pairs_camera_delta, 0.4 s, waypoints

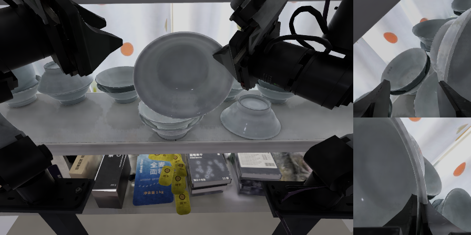R 80 -118 350, -69 -50 53, 61 -79 4, 3. L -109 -135 292, 71 -54 46, 65 74 -13, 41. Camera 408, -1 -81 -59

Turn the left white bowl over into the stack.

R: rotation rx=+0.1 ry=+0.4 rz=+0.5 grip=-3 | L: position x=+17 y=+30 z=+6 rotation rx=+2.3 ry=-2.5 rz=+3.8 grip=-1
